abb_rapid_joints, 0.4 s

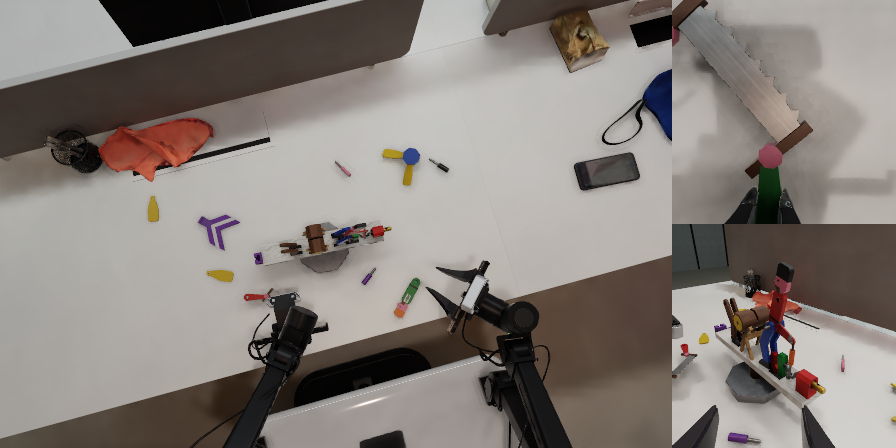R joints -9 54 15 35 -54 -4, 285 -201 204, 69 72 -6, 72 -69 0, 46. L joints -37 91 55 -40 -10 -32, 266 139 42, 25 -1 -97, -5 -100 0, 13. Camera 277 27 1353, 16 -4 -99, -26 -97 0
T_ROB_R: MoveAbsJ [-8.6,53.7,15.0,35.4,-53.9,-3.8], vmax, fine, tool0;
T_ROB_R: g_MoveTo 46.2;
T_ROB_L: MoveAbsJ [-37.0,90.9,54.9,-40.4,-9.7,-32.5], vmax, fine, tool0;
T_ROB_L: g_MoveTo 13.1;

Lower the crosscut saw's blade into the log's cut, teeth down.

T_ROB_R: g_MoveTo 47.1;
T_ROB_L: MoveAbsJ [-37.0,90.7,55.2,-40.8,-9.7,-32.6], vmax, fine, tool0;
T_ROB_L: g_MoveTo 0.0;
